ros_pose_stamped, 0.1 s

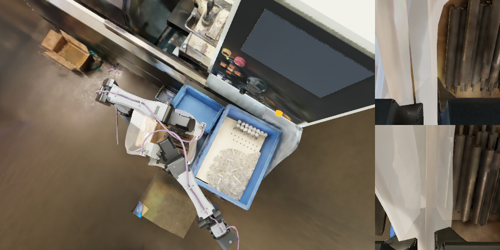R 29 52 178, -25 34 -91, 82 57 -1, 4. L 165 131 170, 23 -32 -92, -82 -57 -1, 3. Camera 96 -7 1299, 9 11 -99, 78 -62 0
right_pose: {position: {x: 0.0294, y: 0.0515, z: 0.1775}, orientation: {x: -0.454, y: -0.865, z: -0.095, w: 0.192}}
right_gripper: {position: 0.0041}
left_pose: {position: {x: 0.1646, y: 0.1306, z: 0.1698}, orientation: {x: 0.867, y: -0.456, z: 0.181, w: 0.089}}
left_gripper: {position: 0.0031}

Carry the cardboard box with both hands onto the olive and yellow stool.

right_pose: {position: {x: 0.0282, y: 0.0510, z: 0.1824}, orientation: {x: -0.452, y: -0.864, z: -0.095, w: 0.200}}
right_gripper: {position: 0.0000}
left_pose: {position: {x: 0.1650, y: 0.1269, z: 0.1783}, orientation: {x: 0.864, y: -0.453, z: 0.195, w: 0.100}}
left_gripper: {position: 0.0000}
